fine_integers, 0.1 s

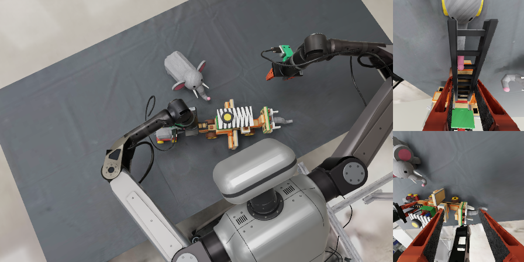R 366 -318 250, 12 22 -97, -40 -88 -25, 62. L 384 9 106, -11 -21 -97, 91 -40 -1, 31. Camera 151 139 1281, 18 -10 -98, -49 -87 0
36551,-31794,24955,-28334,6228,-1033,6169,38394,898,10565,25184,16425,-3152,3119

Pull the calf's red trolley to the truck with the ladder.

36548,-31796,24956,-28335,6227,-1034,6202,37505,-89,10271,25345,16544,-3094,2560
